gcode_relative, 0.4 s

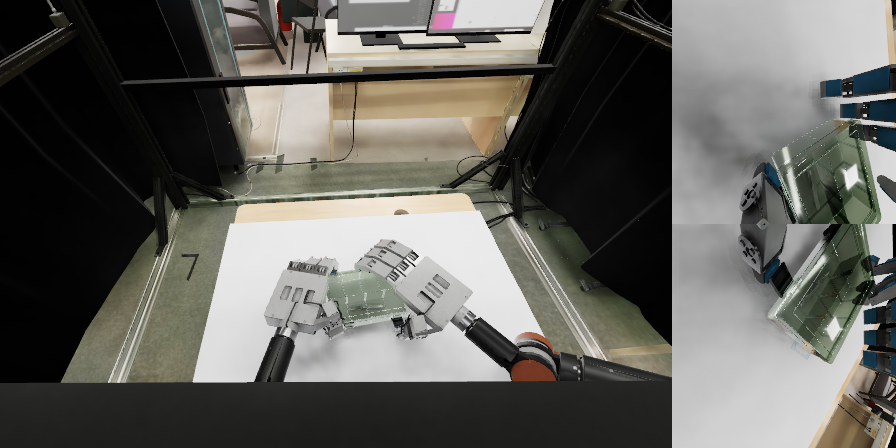R 424 -136 41, 18 3 -98, -97 -18 -18, 140, tips -101 -34 149, -162 -199 128, -134 -217 126, -104 -235 124. L 415 26 30, -3 -7 -100, 95 31 -5, 102, tips -101 39 146, -145 187 137, -106 188 140, -54 161 136. Base. Head 0 50. Camera 129 -1 701, 64 1 -77, 0 -100 -1

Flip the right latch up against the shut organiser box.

T1 G91 G1 X5.3 Y1.5 Z11.8 A0.0 B0.0 C0.0 S141.5
T2 G91 G1 X0.0 Y0.0 Z0.0 A0.0 B0.0 C0.0 S94.9
